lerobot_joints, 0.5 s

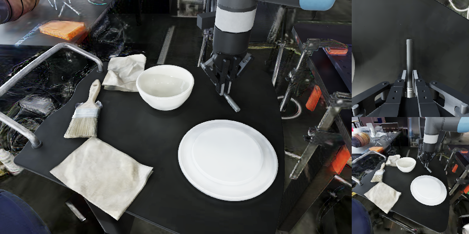R joints -204 -60 140 -170 -90 39, 402 -31 30, 0 0 -100, -89 -46 0, 9. Camera 457 457 393, 10 -71 -70, -99 -12 -1
{"j1.pos": -203.8, "j2.pos": -59.7, "j3.pos": 140.0, "j4.pos": -170.1, "j5.pos": -90.1, "j6.pos": 39.1, "grip.pos": 11}

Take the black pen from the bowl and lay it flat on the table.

{"j1.pos": -204.1, "j2.pos": -58.9, "j3.pos": 139.7, "j4.pos": -170.7, "j5.pos": -90.2, "j6.pos": 38.8, "grip.pos": 0}
